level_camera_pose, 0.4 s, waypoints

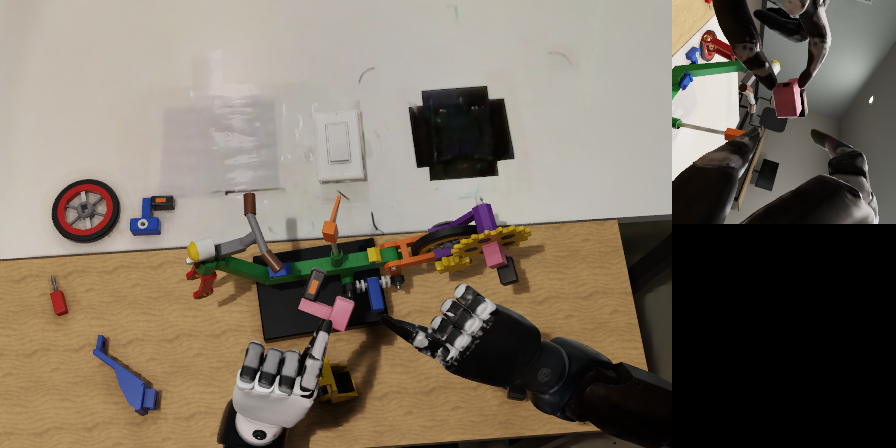R 54 815 203, -90 13 42, -22 -96 -18, 39, tips 16 84 171, 14 137 190, 6 91 124, -8 97 116, -31 110 118. L -7 826 206, 47 -38 79, -4 -91 -41, 20, tips -12 98 162, -12 144 169, -3 110 116, 11 112 111, 35 114 109. Camera 1118, 0 94 35, 100 0 0
R514704301410513542478404482039t500500500i500500500m500500500r500500500l500500500 L498706301547462579496409459020t500500500i500500500m500500500r500500500l500500500

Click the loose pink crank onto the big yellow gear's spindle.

R512707298416490553489407466046 L498706301547462579496409459000
